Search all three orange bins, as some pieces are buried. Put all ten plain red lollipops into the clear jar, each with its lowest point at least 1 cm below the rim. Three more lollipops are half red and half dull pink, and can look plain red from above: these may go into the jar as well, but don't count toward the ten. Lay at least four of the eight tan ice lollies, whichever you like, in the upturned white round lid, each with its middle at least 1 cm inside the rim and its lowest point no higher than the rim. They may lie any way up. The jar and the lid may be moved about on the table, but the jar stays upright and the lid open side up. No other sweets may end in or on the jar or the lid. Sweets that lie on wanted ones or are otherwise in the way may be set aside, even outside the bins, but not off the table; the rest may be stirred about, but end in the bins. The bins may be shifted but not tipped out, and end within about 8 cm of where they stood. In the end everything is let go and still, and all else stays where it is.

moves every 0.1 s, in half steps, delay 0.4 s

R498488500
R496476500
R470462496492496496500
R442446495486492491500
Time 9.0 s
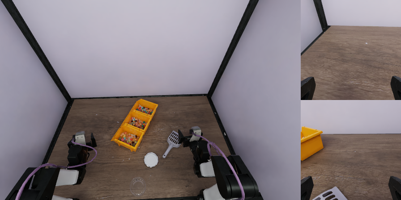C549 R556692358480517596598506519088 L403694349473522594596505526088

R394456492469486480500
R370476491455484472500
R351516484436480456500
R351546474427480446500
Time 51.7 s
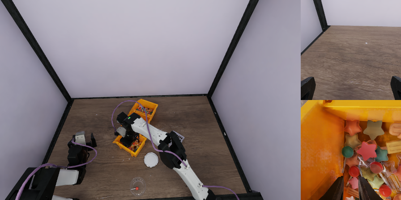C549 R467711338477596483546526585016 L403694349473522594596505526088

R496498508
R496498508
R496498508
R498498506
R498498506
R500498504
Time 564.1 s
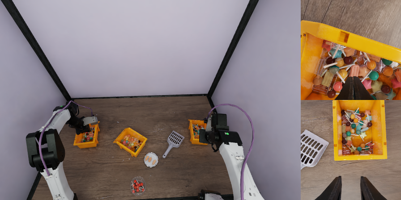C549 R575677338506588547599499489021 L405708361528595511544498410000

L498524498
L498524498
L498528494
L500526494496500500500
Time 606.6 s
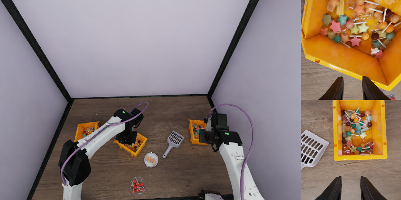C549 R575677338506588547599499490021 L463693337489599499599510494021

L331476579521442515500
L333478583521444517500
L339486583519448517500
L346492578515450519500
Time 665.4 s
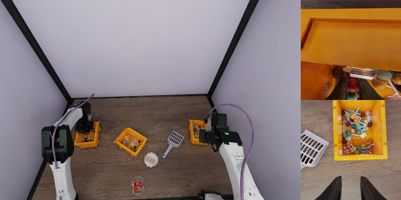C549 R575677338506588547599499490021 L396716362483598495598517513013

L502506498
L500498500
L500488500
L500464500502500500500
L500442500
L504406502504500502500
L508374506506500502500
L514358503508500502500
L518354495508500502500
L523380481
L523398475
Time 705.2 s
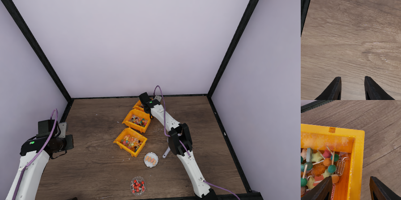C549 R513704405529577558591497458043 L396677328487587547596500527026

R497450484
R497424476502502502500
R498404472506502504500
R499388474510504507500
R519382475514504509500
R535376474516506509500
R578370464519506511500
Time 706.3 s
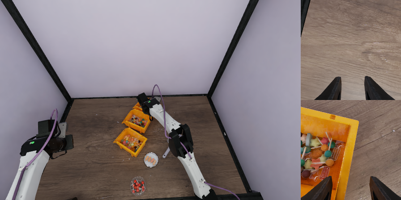C549 R514697394531580551592489462043 L396677328487587547596500527026

R582406498529504514500
R539428512527502512500
R519448515524502509500
R509450519522502509500
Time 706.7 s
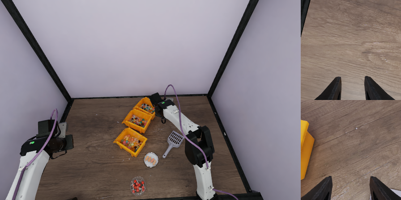C549 R535686383531581550591490460043 L396677328487587547596500527026

R509446521522504509500
R511444519522504509500
R511444519522506507500
R511444519522506507500
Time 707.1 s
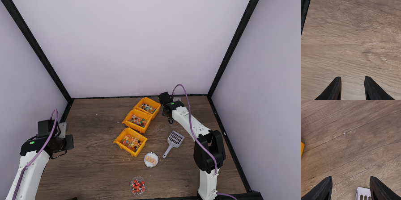C549 R539684382529581552592492461043 L396677328487587547596500527026

R513444519524506507500
R513444519524506507500
R513444519524506507500
R513444519522506507500
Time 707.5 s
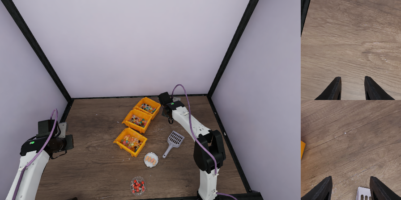C549 R539684382529581551592492461043 L396677328487587547596500527026

R513444519522506507500
R513446517520506507500
R513450515520506507500
R513452515520506507500
R513452515520506507500
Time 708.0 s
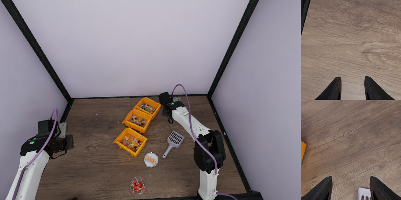C549 R539684383528580553592493461043 L396677328487587547596500527026

R513454515518506507500
R513454515518506505500
R515456513516506505500
R515456513516506505500
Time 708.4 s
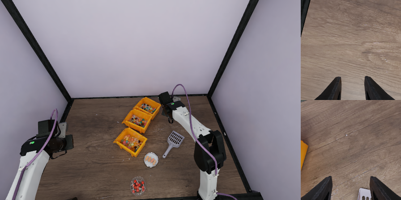C549 R538683383528580553592494461043 L396677328487587547596500527026

R515456513516506505500
R513456513516506505500
R513456513516506505500
R513458513516506505500
R511462513516506505500
R509464513514506505500
R511466513514504505500
R511468511512504505500
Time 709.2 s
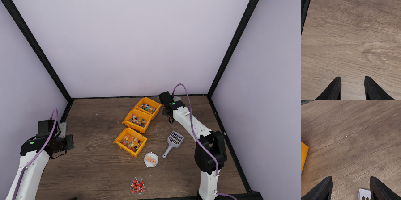C549 R539682383528579554592495461043 L396677328487587547596500527026

R511468511514504505500
R509468511512504505500
R508470508512504503500
R508470508512504503500
R508470508512504503500
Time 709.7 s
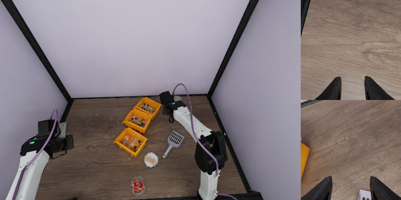C549 R539681383528579555592496460043 L396677328487587547596500527026

R508470508512504503500
R508470508512504503500
R508472508512504503500
R508474508510504503500
R508480506508504502500
R508490504504504500500
R508494504
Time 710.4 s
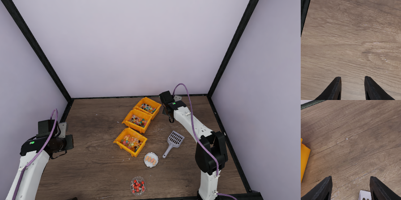C549 R539680384527578556592497460043 L396677328487587547596500527026

R508494504
R508494504
R508494504
R508494504
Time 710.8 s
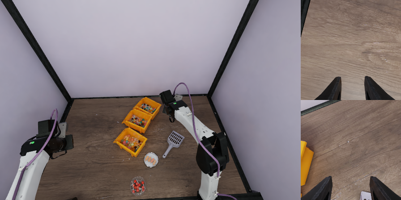C549 R539678384526577558592498460043 L396677328487587547596500527026

R508494504
R506494504
R506494504
R504494504
R506494504
R506494504
R506494504
R504494504
R504494504
R504494504
R504494504
R504494504
R504494504
R504494504
R502494502
R502496502
R500496502
R500496502
hold
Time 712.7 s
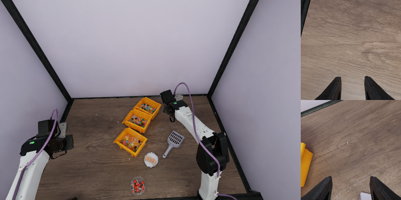C549 R540678384527577558591498459043 L396677328487587547596500527026

hold
hold
hold
hold
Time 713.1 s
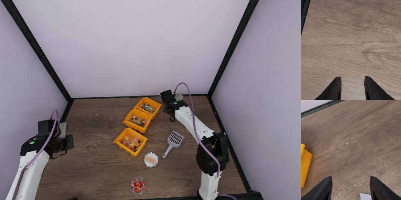C549 R540678385527577558591498459043 L396677328487587547596500527026

hold
hold
hold
hold
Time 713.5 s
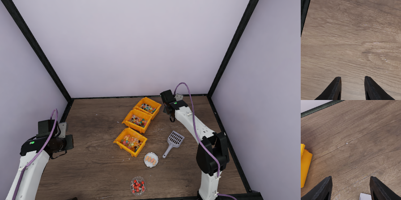C549 R540678385527577558591498459043 L396677328487587547596500527026

hold
hold
hold
hold
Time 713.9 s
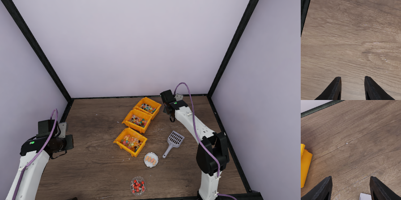C549 R540678385527577558591498459043 L396677328487587547596500527026

done
